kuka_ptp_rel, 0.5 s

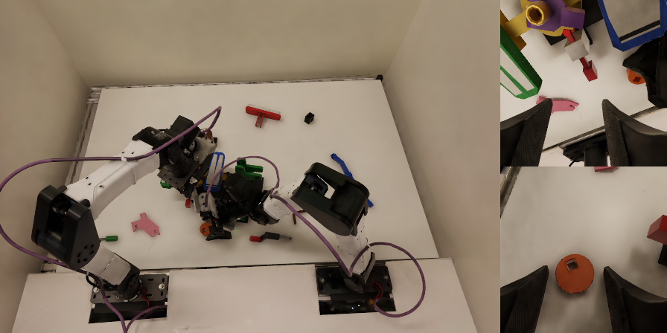R joints 55 113 47 29 -41 -27, 164 103 22, -19 87 -45, 98 22 2, 59. L joints -32 90 71 -59 -1 6, 249 162 125, 19 -10 -98, -62 -79 -4, 54. Camera -169 -24 945, 51 -1 -86, -4 -100 -1

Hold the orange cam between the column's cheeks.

R: PTP_REL {A1 0.09, A2 0.14, A3 0.11, A4 0.17, A5 0.17, A6 0.42}
R: GRIP(28.5)
L: GRIP(54.9)
